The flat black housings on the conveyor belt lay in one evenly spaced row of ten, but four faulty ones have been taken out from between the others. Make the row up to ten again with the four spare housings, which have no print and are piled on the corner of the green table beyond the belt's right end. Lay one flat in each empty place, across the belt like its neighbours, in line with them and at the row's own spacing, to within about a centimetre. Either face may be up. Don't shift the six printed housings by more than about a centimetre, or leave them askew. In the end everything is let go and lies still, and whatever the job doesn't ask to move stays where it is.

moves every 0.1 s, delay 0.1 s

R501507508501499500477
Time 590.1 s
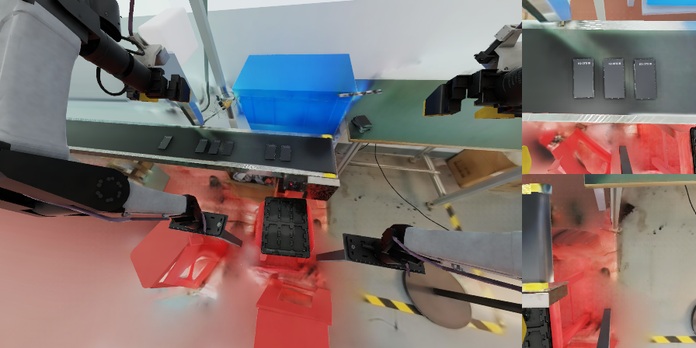C559 R605563325509591540598499480095 L428559356508588547599498489094

R503514516502498500477
R505523525504497499488
R506527533507496499500
R505522533508495499500
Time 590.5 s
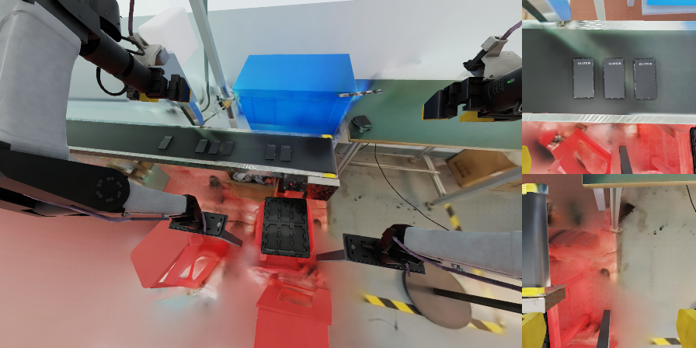C559 R606571328509591539598499480072 L428559356508588547599498489094

R505520538510494499500
R504519541511494498500
R504524543511493499500
R503517535509494499500
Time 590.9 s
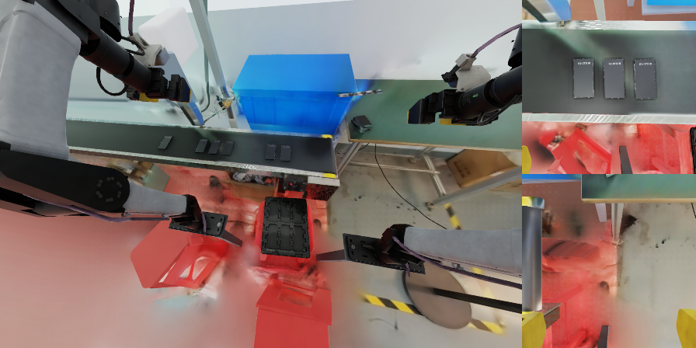C559 R608578336508589544599499483072 L428559356508588547599498489094

R503516536510494499500
R503517538511493499500
R503523541511493499500
R502519535509494499500
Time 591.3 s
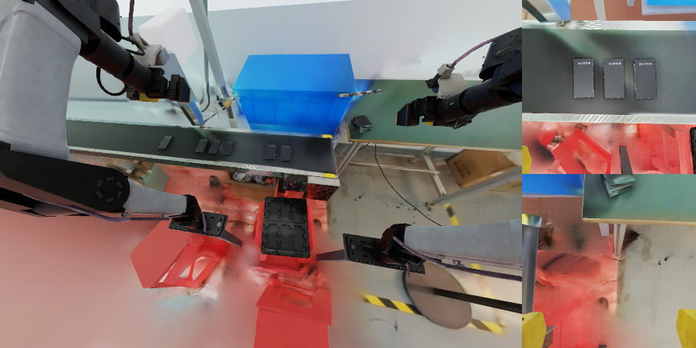C559 R610586345507586550599500487072 L428559356508588547599498489094

R503518536510494499500
R502517538512493499500
R503522541512492499500
R501519534509493500500
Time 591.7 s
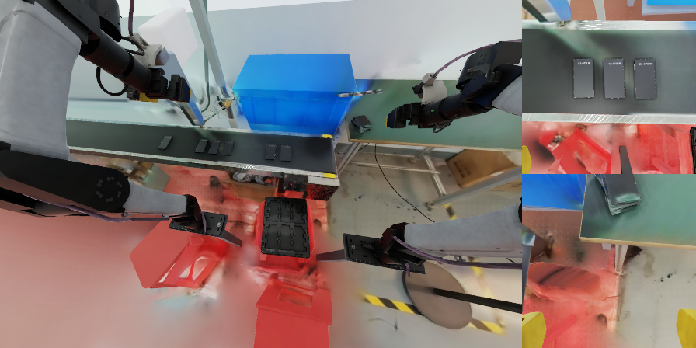C559 R611596355505583556600500492072 L428559356508588547599498489094

R502517535510493499500
R502516537511493499500
R503522540511493500500
R501519532509494500500
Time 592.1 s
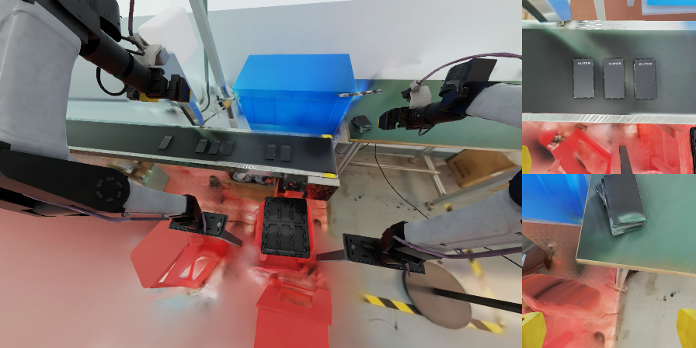C559 R613602363503579561600500496072 L428559356508588547599498489094

R502520532510494500500
R503519534511493500500
R504523538511493500500
R505525536510493500500
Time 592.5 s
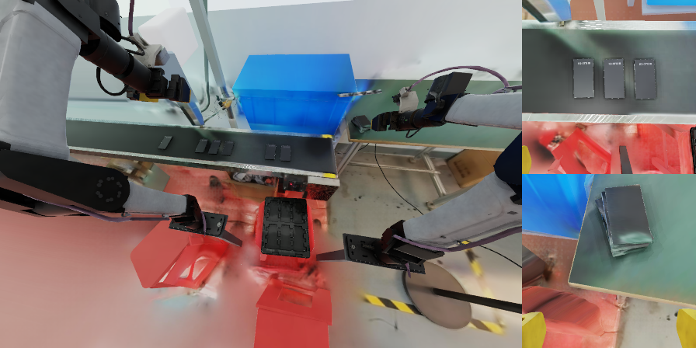C559 R614611372499576565600501500072 L428559356508588547599498489094

R505519533510494500500
R505509530511494499500
R505502528511495499500
R506498525510496499500
